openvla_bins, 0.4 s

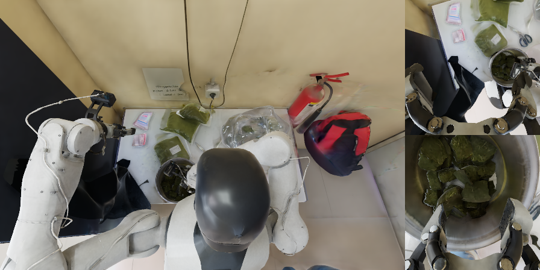R -86 217 1043, -34 19 92, 46 -82 34, 85. L -312 -29 748, 11 -14 98, 97 21 -7, 120. Camera 1183, 2 -41 -91

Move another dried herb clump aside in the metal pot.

127 128 140 115 186 193 163 128 128 128 128 128 128 255
